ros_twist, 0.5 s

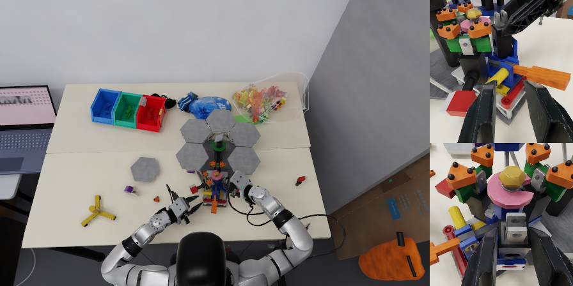R 341 -80 117, 51 70 -49, 81 -58 2, 26. L 269 24 117, 55 -80 -25, -83 -55 -7, 23. Camera -16 -21 1102, 47 -2 -88, -1 -100 1

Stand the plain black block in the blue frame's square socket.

right_twist: {linear: {x: -0.001, y: 0.001, z: -0.011}, angular: {x: 0.01, y: 0.00, z: 0.00}}
right_gripper: {position: 0.000}
left_twist: {linear: {x: 0.000, y: 0.000, z: -0.001}, angular: {x: 0.00, y: 0.00, z: 0.00}}
left_gripper: {position: 0.023}
